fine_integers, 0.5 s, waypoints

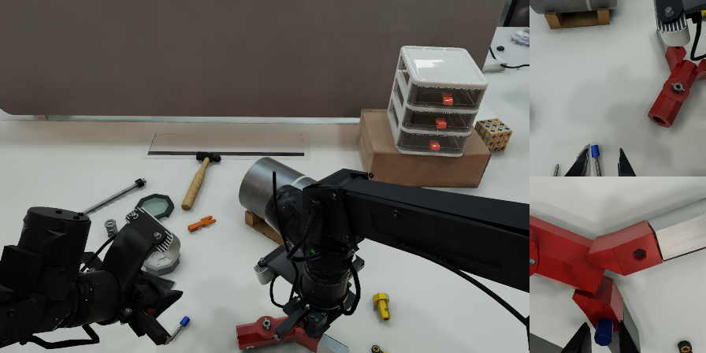R 296 -72 48, -2 0 -100, 67 -74 -1, 19. L 300 127 129, 55 -55 -63, -70 -71 1, 18. Camera -43 1 606, 77 0 -63, 0 -100 0
29615,-7205,4755,-29244,-11204,252,1890,30050,12685,12923,23760,-9741,11310,1828

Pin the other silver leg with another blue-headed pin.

29736,-8205,8704,-28174,-11668,-1595,1983,32384,12180,9804,27901,-9551,4828,2328
